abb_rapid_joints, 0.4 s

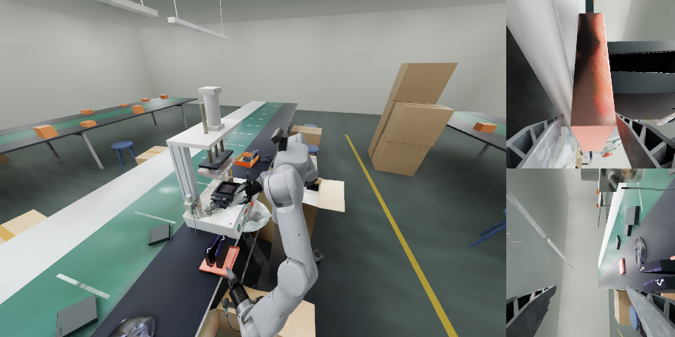R joints 62 61 -124 -138 98 18 -9, 237 104 279, 47 88 0, 0 0 -100, 66. L joints 119 -50 -82 -51 -82 30 -84, 201 323 13, 75 -66 -1, 1 -1 100, 49. Camera -40 693 857, 26 -81 -52, -95 -30 0
T_ROB_R: MoveAbsJ [61.9,61.1,-123.9,-137.7,97.9,17.5,-8.7], vmax, fine, tool0;
T_ROB_R: g_MoveTo 66.0;
T_ROB_L: MoveAbsJ [119.4,-50.0,-82.2,-50.7,-81.9,30.3,-84.2], vmax, fine, tool0;
T_ROB_L: g_MoveTo 49.3;

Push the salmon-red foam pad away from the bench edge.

T_ROB_R: g_MoveTo 66.4;
T_ROB_L: MoveAbsJ [142.0,-55.2,-94.7,-74.7,-94.5,24.3,-64.6], vmax, fine, tool0;
T_ROB_L: g_MoveTo 50.1;
